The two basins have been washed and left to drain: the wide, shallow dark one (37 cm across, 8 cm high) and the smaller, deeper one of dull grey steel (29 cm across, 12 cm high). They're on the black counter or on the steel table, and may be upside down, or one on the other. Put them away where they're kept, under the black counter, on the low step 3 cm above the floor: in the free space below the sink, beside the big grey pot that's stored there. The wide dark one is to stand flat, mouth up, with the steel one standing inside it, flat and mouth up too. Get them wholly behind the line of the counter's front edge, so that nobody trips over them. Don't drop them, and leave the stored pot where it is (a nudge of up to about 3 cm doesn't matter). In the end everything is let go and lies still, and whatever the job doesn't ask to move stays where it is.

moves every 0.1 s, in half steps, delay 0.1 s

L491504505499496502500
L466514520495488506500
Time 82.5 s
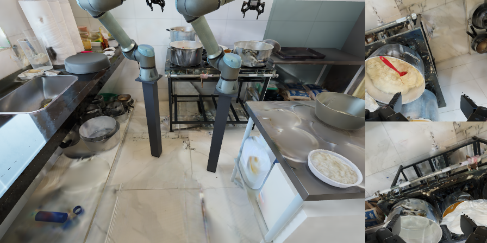C537 R623544616513589544405499532088 L450541675513588545404499529088

L428528539491474511500
L387542555486460517500
L347554561483450520500
L312568554478442523500
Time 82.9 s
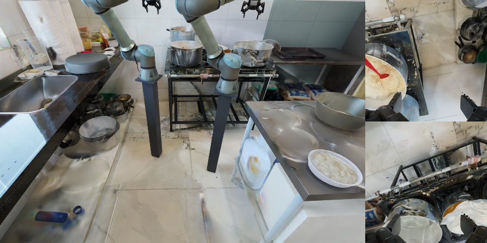C537 R623544616513589544405499532088 L431548683495592539401491508088

L283578540473438522500
L263584516469434523500
L251588488468434520500
L253590461468436518500
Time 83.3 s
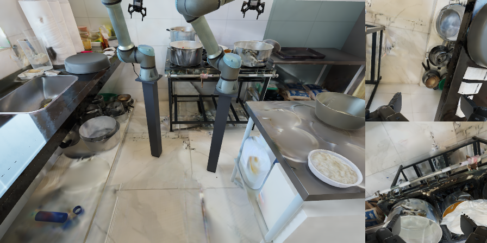C537 R623544616513589544405499532088 L389563688470594515408475471088

L267588436468442513500
L294580422470448511500
L331570418475456507500
L374554430480466504500
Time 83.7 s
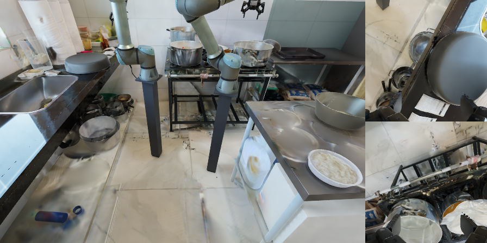C537 R623544616513589544405499532088 L350578675463592485424461448088

L424534451488480501500
L467514478494492502500
L492504494
hold
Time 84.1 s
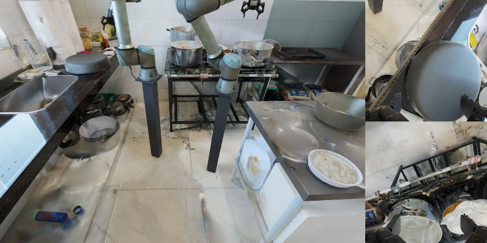C537 R623544616513589544405499532088 L341582669464590477429457444088

hold
hold
L490504507502496499500
L456514521507488496500
L407528537517474493500
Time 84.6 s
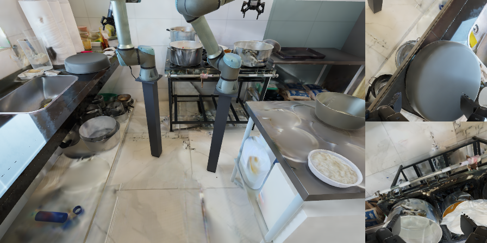C537 R623544616513589544405499532088 L338583670465591477430459441088

L351548545525462493500
L301568539531454493500
L260586519534450494500
L235602489536448496500
